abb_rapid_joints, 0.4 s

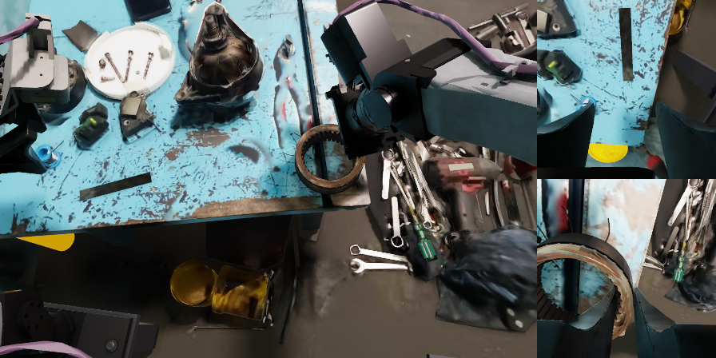R joints 37 108 70 -30 8 14, 322 -87 33, 38 12 -92, 35 -94 3, 16. L joints 12 78 68 -77 25 82, 224 318 158, 13 -40 -91, -94 -34 1, 57. Camera 54 -17 562, 35 10 -93, 12 -99 -6
T_ROB_R: MoveAbsJ [36.8,108.4,70.0,-29.8,7.7,14.2], vmax, fine, tool0;
T_ROB_R: g_MoveTo 16.2;
T_ROB_L: MoveAbsJ [12.0,77.7,67.8,-77.5,24.6,81.6], vmax, fine, tool0;
T_ROB_L: g_MoveTo 56.8;

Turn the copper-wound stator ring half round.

T_ROB_R: MoveAbsJ [34.3,112.9,76.8,-30.3,-4.6,-11.3], vmax, fine, tool0;
T_ROB_R: g_MoveTo 0.0;
T_ROB_L: MoveAbsJ [12.0,77.7,67.9,-77.6,24.6,81.6], vmax, fine, tool0;
T_ROB_L: g_MoveTo 57.7;
